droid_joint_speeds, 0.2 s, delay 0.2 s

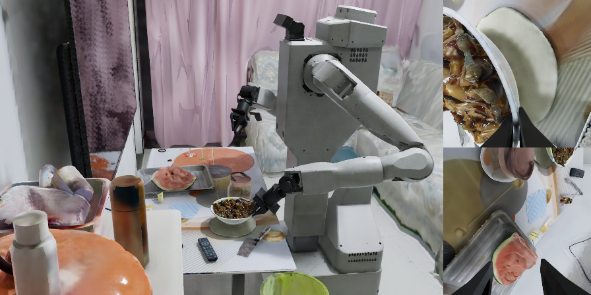R joints 20 -35 2 147 44 22 77, 316 -130 261, 37 55 -75, 41 63 67, 44. L joints -48 35 15 -127 -59 -20 39, 313 322 72, 55 -34 -77, -65 40 -64, 6. Camera 617 1789 887, -11 -93 -34, -99 12 0

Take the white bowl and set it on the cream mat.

[0.00, 0.00, 0.00, 0.00, 0.00, 0.00, 0.00, 0.50, 0.03, -0.05, -0.03, 0.05, -0.06, -0.04, -0.02, 1.00]
